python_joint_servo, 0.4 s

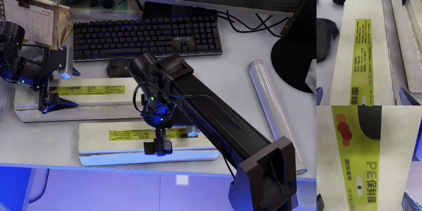R joints 30 123 110 -74 -2 118, 364 -79 79, -1 5 -100, -100 -2 1, 79. L joints -7 137 118 -58 52 75, 486 109 90, 1 -80 -59, -100 -2 1, 85. Camera 9 -11 848, 49 -10 -87, -5 -100 8
right.servo_j([0.528, 2.149, 1.914, -1.291, -0.037, 2.062])
right.gripper.move(0.079)
left.servo_j([-0.117, 2.382, 2.061, -1.009, 0.916, 1.316])
left.gripper.move(0.085)

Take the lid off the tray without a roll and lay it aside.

right.servo_j([0.529, 2.156, 2.099, -1.465, -0.036, 2.062])
right.gripper.move(0.038)
left.servo_j([-0.036, 2.324, 2.156, -1.284, 0.953, 1.457])
